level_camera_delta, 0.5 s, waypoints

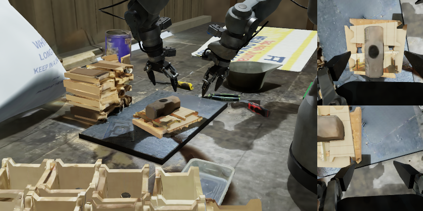R 192 426 1162, -24 94 23, 70 0 72, 79. L 23 396 1120, 24 94 25, 72 0 -69, 101. Camera 551, 0 38 92, 100 0 0

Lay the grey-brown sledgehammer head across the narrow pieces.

R500500500500500500501 L493468489499500500501
